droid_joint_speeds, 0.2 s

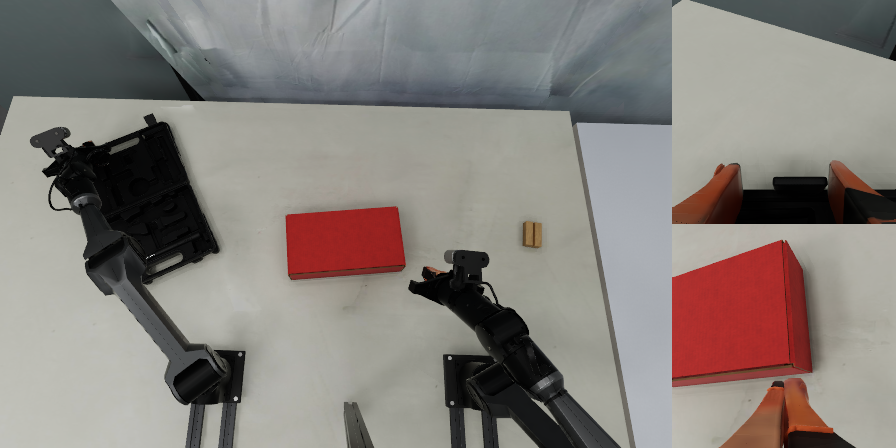R joints 28 53 -26 1 27 34, 214 -171 165, 56 34 -76, 3 -92 -39, 0. L joints 41 160 -139 -18 21 22, 549 708 52, 71 37 -60, 47 -89 0, 50. Camera 60 22 971, 31 0 -95, 2 -100 0

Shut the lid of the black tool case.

[0.00, 0.00, 0.00, 0.00, 0.00, 0.00, 1.00, -0.04, -0.01, 0.07, 0.04, -0.06, -0.06, 0.50]
